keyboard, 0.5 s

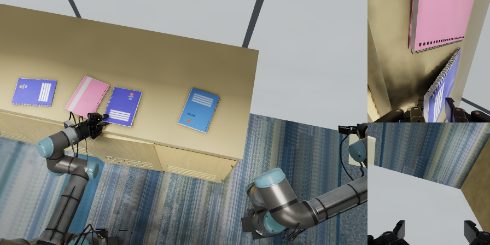R 783 1348 475, -7 88 48, -99 -2 -10, 88. L -364 1315 498, 64 49 59, 12 -83 55, 36. Camera 1753, 0 94 35, 100 0 0

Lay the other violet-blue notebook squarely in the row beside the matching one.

L> a3 r11 s16 q1 z17
